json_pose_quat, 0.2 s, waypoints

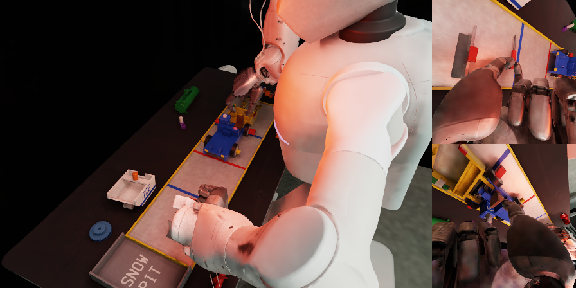R 324 -157 127, 1 -1 -100, -100 8 -1, 38, tips -56 -69 198, -52 -117 199, -28 -77 96, -8 -81 90, 9 -89 81. L 329 238 63, 77 -39 -50, -45 -89 0, 3, tips -46 87 188, -46 98 189, -29 79 95, -10 81 92, 9 87 82. Camera 94 682 765, 27 -68 -68, -93 -36 0
{"right": {"position": [0.324, -0.157, 0.127], "rotation": [0.001, -0.677, 0.736, -0.005], "gripper": 0.038, "thumb": [-0.056, -0.069, 0.198], "index": [-0.052, -0.117, 0.199], "middle": [-0.028, -0.077, 0.096], "ring": [-0.008, -0.081, 0.090], "little": [0.009, -0.089, 0.081]}, "left": {"position": [0.329, 0.238, 0.063], "rotation": [0.113, 0.843, -0.200, 0.486], "gripper": 0.003, "thumb": [-0.046, 0.087, 0.188], "index": [-0.046, 0.098, 0.189], "middle": [-0.029, 0.079, 0.095], "ring": [-0.010, 0.081, 0.092], "little": [0.009, 0.087, 0.082]}}

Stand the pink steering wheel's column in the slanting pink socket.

{"right": {"position": [0.323, -0.157, 0.127], "gripper": 0.041, "index": [-0.052, -0.116, 0.199]}, "left": {"position": [0.338, 0.240, 0.061], "rotation": [0.074, 0.823, -0.246, 0.507], "gripper": 0.000, "little": [0.009, 0.088, 0.082]}}
